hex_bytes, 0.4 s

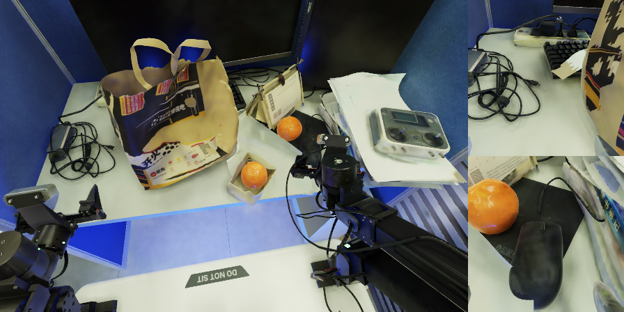R 236 525 340, 10 48 87, 99 0 -12, 87. L -361 478 217, -13 22 97, 99 -8 15, 87. Camera 617, 0 83 55, 100 0 0

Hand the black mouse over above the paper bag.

7B97DF889781725813000800800800800800800000
